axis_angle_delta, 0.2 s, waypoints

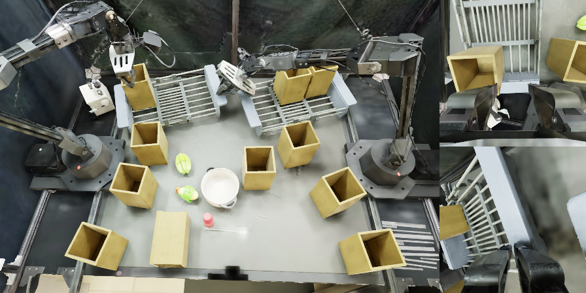R 252 54 95, 14 62 -77, -14 -76 -64, 2. L 202 322 216, 0 0 -100, -97 -24 0, 43. Camera -380 9 831, 49 4 -87, 4 -100 -3

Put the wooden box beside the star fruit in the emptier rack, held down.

right position: -0.6 -1.0 -2.2; rotation: -0.86 0.50 0.07 3.7; gripper: 0.3
left position: -6.9 -2.2 0.0; rotation: 0.00 -0.19 -0.98 2.8; gripper: 4.4
